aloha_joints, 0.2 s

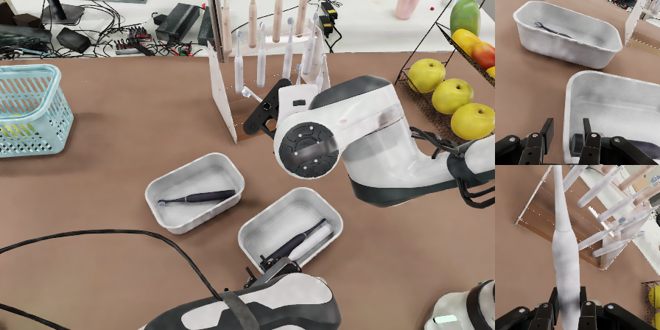R joints 42 -8 13 -146 -70 137 64, 382 -196 232, 72 -14 -68, 46 -64 62, 24. L joints -119 66 34 -74 16 104 -146, 131 -99 52, 74 33 -58, 56 -78 27, 39. Camera -111 -69 769, 59 -1 -80, -2 -100 0
[-2.073, 1.147, 0.586, -1.288, 0.287, 1.824, -2.543, 0.44, 0.734, -0.146, 0.229, -2.552, -1.220, 2.382, 1.117, 0.27]

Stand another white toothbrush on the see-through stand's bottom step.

[-2.105, 1.056, 0.605, -1.370, 0.287, 1.825, -2.524, 0.43, 0.697, -0.096, 0.230, -2.528, -1.432, 2.384, 1.488, 0.00]
